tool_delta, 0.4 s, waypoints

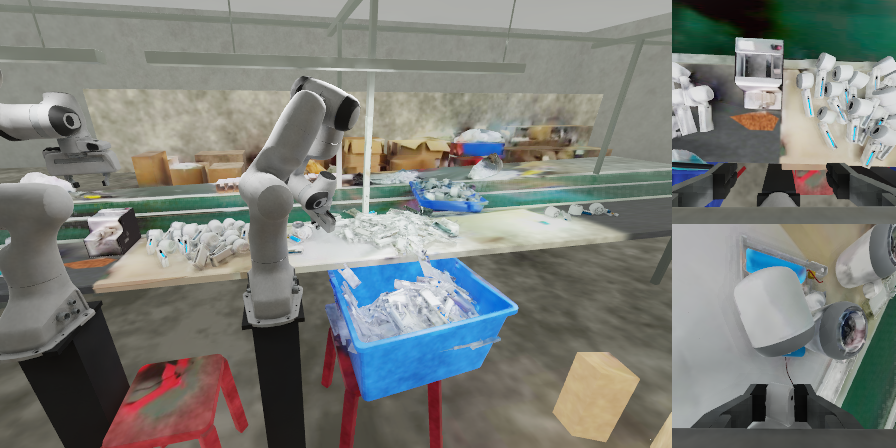R -95 509 1255, -22 91 35, -66 -41 63, 20. L -854 244 988, 2 100 2, 97 -2 23, 78. Camera 559, 0 37 93, 100 0 0

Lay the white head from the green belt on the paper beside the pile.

R501496512500500500492
